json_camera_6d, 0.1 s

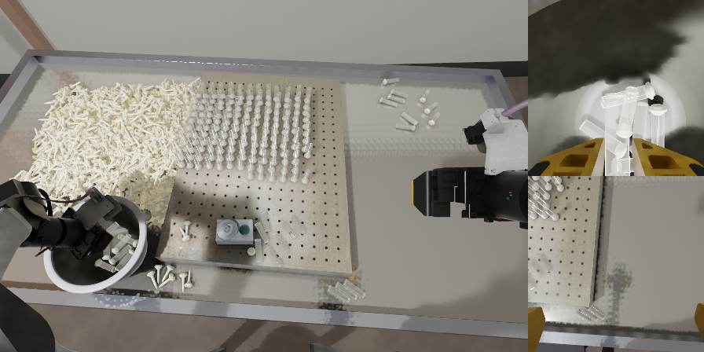R 289 21 423, -2 -2 100, 100 -2 2, 94. L -382 140 671, 19 23 96, 79 54 -28, 16. Camera 701, 0 -47 -88
{"right": {"position": [0.289, 0.021, 0.423], "rotation": [-0.017, -1.000, -0.015, 1.000, -0.017, 0.018], "gripper": 0.094}, "left": {"position": [-0.382, 0.140, 0.671], "rotation": [0.579, -0.811, 0.084, 0.794, 0.538, -0.284], "gripper": 0.016}}

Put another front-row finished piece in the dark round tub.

{"right": {"position": [0.289, 0.021, 0.423], "rotation": [-0.017, -1.000, -0.016, 1.000, -0.017, 0.018], "gripper": 0.094}, "left": {"position": [-0.378, 0.155, 0.681], "rotation": [0.575, -0.816, 0.069, 0.789, 0.529, -0.312], "gripper": 0.001}}
